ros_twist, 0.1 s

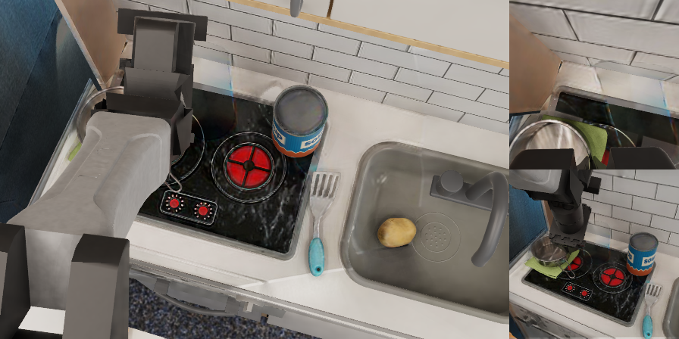R 405 89 31, 46 27 -85, 24 -95 -17, 4. Camera 164 -102 814, 27 7 -96, 26 -97 0

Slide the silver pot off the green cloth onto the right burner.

twist: {linear: {x: 0.000, y: 0.000, z: 0.000}, angular: {x: 0.00, y: 0.00, z: 0.00}}
gripper: {position: 0.000}
